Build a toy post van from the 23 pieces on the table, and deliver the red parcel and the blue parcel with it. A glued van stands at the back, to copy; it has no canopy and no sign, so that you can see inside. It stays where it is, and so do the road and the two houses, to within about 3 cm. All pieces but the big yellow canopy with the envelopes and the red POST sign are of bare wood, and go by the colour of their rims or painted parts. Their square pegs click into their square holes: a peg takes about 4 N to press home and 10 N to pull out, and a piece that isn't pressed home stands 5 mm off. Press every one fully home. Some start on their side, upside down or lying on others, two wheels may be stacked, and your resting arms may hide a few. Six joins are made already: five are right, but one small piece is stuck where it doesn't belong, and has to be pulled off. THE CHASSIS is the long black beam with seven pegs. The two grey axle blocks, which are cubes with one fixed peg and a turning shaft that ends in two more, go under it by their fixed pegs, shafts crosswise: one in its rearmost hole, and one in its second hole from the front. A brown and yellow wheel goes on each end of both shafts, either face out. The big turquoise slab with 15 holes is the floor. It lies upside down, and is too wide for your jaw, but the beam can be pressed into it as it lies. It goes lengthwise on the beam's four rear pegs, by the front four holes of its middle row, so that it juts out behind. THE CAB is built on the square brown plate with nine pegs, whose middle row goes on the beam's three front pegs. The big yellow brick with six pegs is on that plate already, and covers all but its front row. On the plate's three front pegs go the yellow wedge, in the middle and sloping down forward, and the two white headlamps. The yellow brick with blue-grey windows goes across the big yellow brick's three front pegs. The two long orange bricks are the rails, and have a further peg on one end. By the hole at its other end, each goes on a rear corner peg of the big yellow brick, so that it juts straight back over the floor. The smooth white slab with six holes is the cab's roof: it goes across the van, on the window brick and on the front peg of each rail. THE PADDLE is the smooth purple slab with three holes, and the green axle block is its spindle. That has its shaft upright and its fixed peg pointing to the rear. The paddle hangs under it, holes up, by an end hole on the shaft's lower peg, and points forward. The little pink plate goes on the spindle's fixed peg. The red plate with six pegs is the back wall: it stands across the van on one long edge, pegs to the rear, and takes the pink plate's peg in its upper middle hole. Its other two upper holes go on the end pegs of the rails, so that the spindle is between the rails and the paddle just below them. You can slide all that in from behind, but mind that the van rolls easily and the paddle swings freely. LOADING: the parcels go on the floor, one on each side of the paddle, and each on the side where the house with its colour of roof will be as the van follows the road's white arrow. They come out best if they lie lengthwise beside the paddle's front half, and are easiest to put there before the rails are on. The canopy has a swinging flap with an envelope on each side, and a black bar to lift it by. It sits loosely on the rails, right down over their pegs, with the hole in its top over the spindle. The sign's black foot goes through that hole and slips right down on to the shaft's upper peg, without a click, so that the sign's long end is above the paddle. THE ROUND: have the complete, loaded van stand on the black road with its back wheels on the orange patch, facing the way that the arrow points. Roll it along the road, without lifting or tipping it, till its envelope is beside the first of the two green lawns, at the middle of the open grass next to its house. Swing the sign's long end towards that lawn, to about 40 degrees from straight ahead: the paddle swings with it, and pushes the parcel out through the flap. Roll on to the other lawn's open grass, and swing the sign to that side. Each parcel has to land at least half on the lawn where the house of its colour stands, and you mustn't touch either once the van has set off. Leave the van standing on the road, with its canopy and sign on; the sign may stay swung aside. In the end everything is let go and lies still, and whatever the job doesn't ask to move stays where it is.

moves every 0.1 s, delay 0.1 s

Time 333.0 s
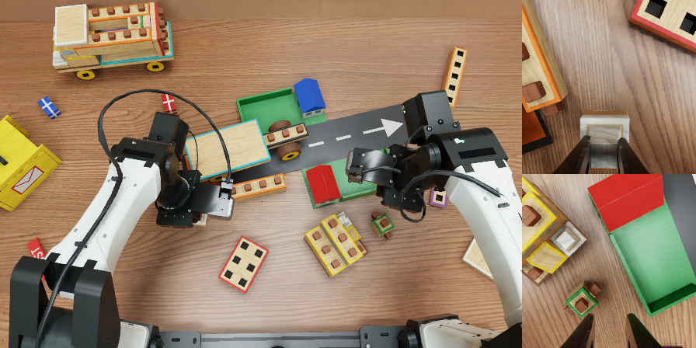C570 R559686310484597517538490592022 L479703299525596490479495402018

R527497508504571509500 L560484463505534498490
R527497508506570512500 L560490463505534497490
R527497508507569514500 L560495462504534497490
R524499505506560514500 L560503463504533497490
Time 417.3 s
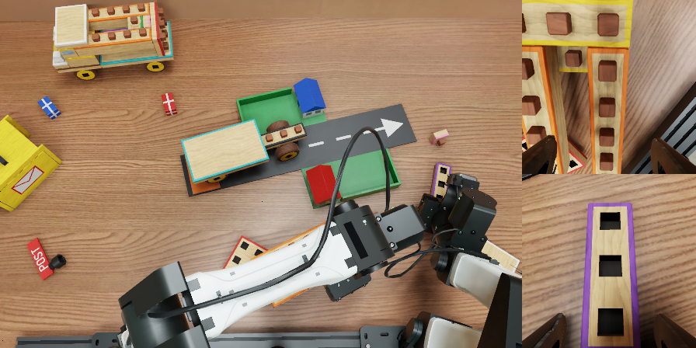C570 R597721316520572566596499471056 L533692276500600502545501411060

R502495510
R501495507
R501495507
R501495507
R501495507
R501495507
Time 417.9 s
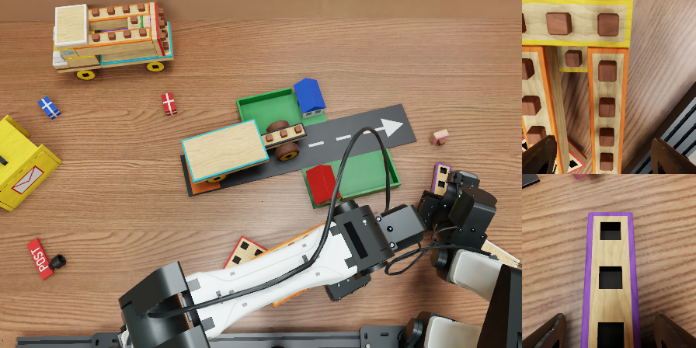C570 R598721317521571567596499471056 L533692276500600502545501411060

R500497505
R500499502
hold
hold
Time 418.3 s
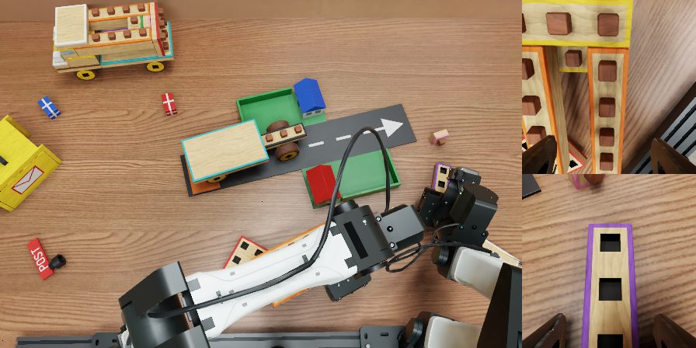C570 R598720319521571567596499472056 L533692276500600502545501411060

R499499501500500500460
R500500501500500500460
R500500501500500500465
R500500500500500500471
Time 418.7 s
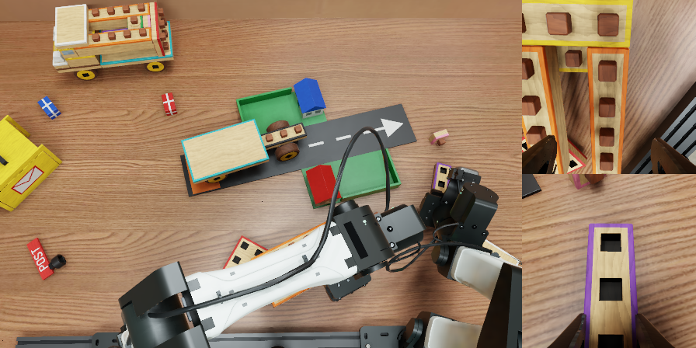C570 R598720319521571567596499472031 L533692276500600502545501411060

R500500500500500500471
R500499500500500500470
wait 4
R499492501 L487499506501495498500
R499484501 L474498512501489496500
R489471513499492499490 L451496520503481494500
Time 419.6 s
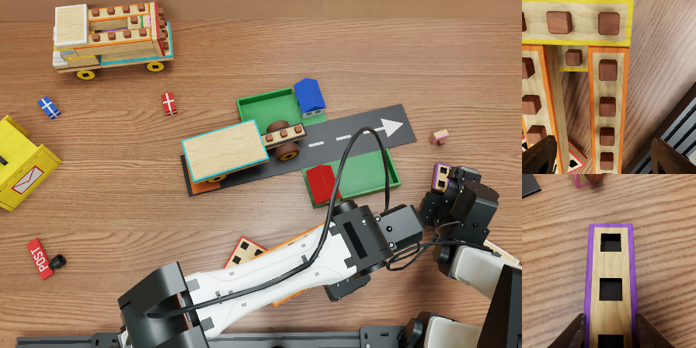C570 R598720318520573565596499472031 L530692277501600502547501412060

R481460527500484498490 L437495527504475492500
R464455547500472497490 L429495529506472492500
R451459555499463496490 L427497529506471493500
R438468555498458496490 L427499529507471494500
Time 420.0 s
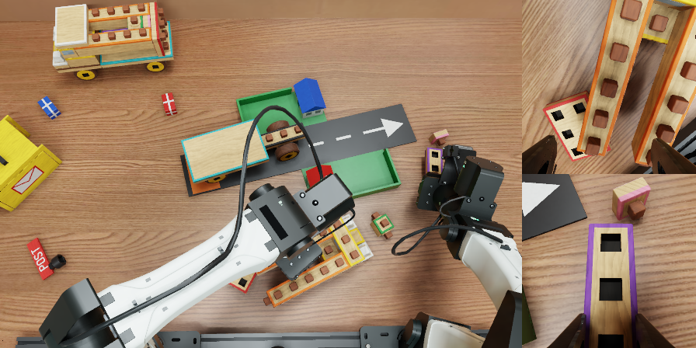C570 R588708329506577564600497495031 L509688287511599510570499429060

R432476550496455496490 L428501529507471495500
R425479542497454497490 L428502528507472496500
R422479539499454498490 L428502528508473497500
R418481531500454499490 L428502528508474498500
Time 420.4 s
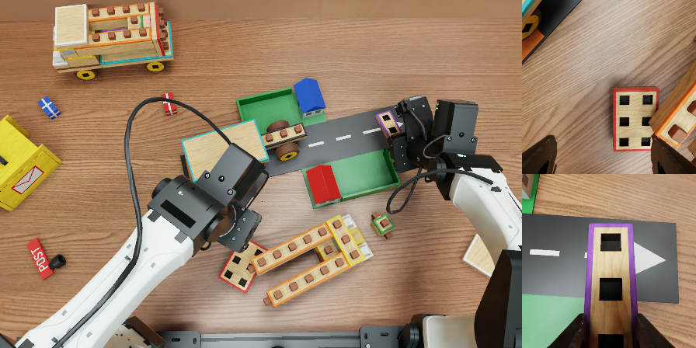C570 R566700345479581554591496541031 L485685299513596523590498457060

R416483525500454500490 L429502527508475499500
R413485516501454502490 L430503526508476500500
R412487510502454503490 L431503525508476500500
R411489501502455504490 L441504520506480501500
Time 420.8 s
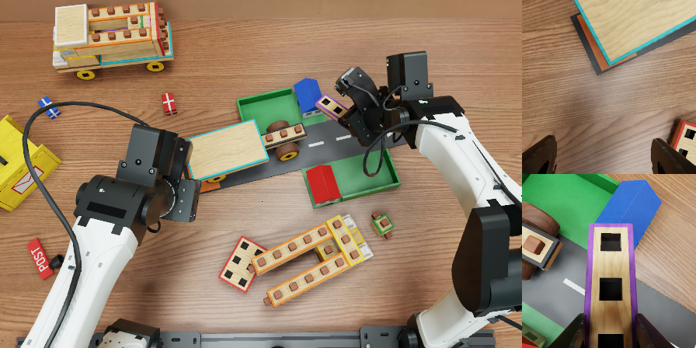C570 R539695351457583536563499578031 L461682310506592538599499488060

R411491495502455506490 L451505514505484501500
R412493487503456507490 L472508506502491501500
R413495481503457509490 L487510500499497500500
R415498472502457510490 L497512497
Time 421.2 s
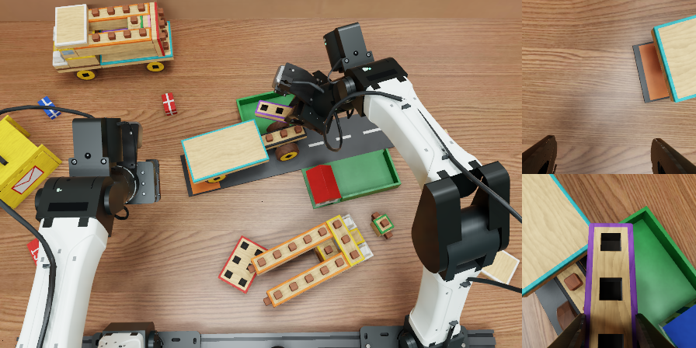C570 R510692349443581512521501598031 L449681315499590545600499503060

R417500466502458511490 L498512497
R428507465502463511490 L499512497
R438513466501468511490 L498512497
R461518476500478509490 L499510498
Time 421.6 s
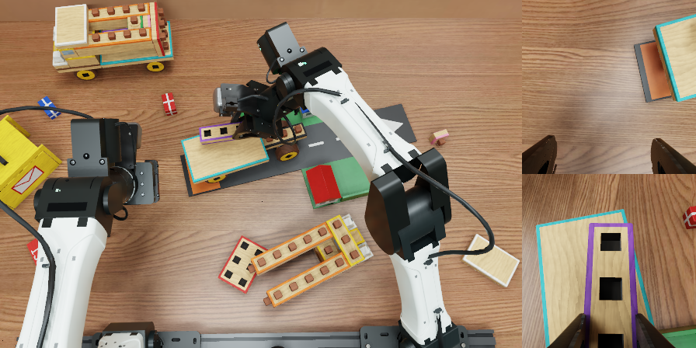C570 R486693338436576488481500598031 L449682314500590544600499502060

R479520487499487507490 L499507499
R492514494499494504490 L500504499
R497510498499497503490
R498509498498498502490
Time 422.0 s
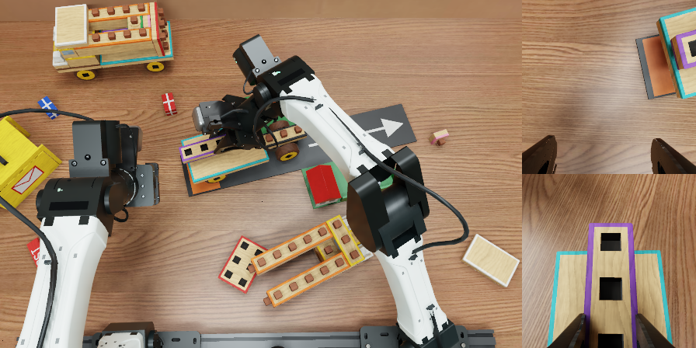C570 R481696335435573482471498596031 L448684314500591542600499502060

R499510497497499501490
R499510498497499501490
R499510498497499501490
R499510498
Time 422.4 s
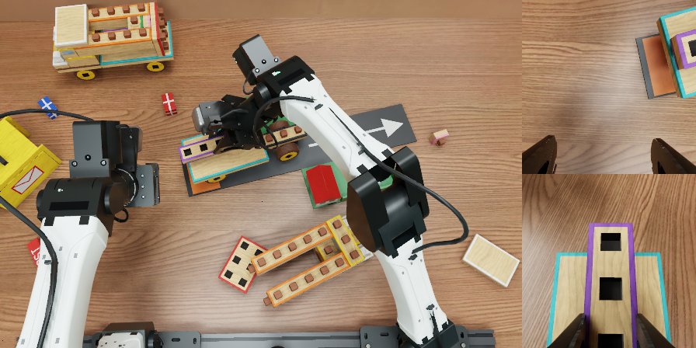C570 R480696335434573481470498595031 L448684314500591542600499502060

R500507498
R501504498
R501502499
hold
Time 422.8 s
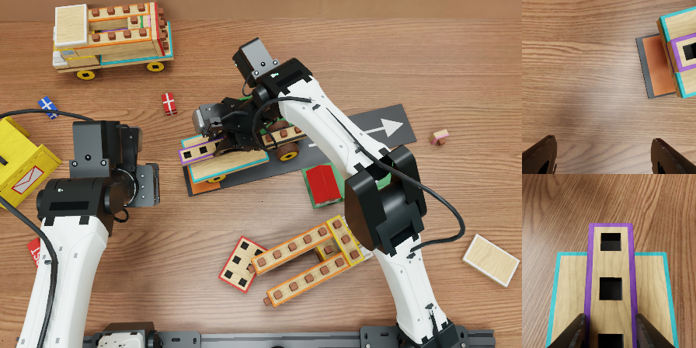C570 R480698334434572479470499595031 L448684314500591542600499502060

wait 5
R501504501
R500507503
R500508504
R501507503
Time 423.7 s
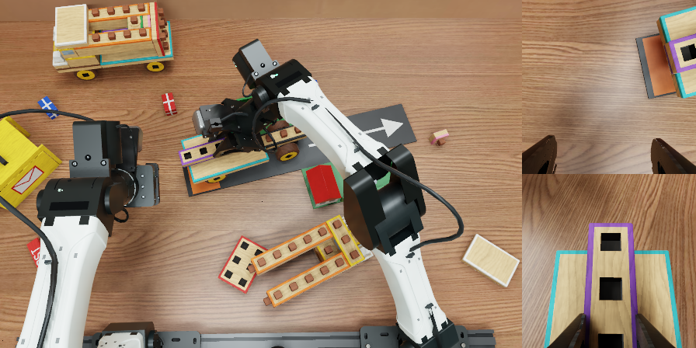C570 R480700334434572479469500595031 L448684314500591542600499502060

R500504503
R500502502
R500502502
R501503501
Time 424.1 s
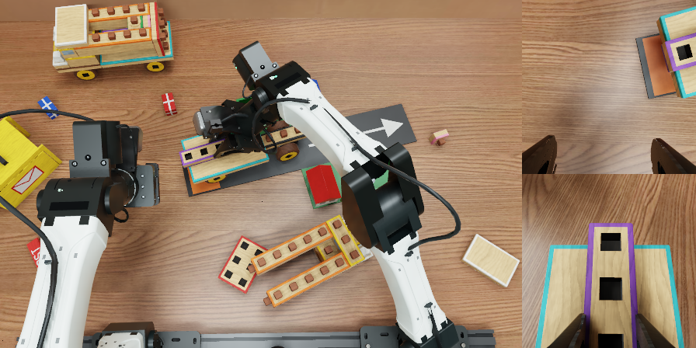C570 R480701335434572479470500595031 L448684314500591542600499502060

R501503501
R501502501
R501502501
R501502501
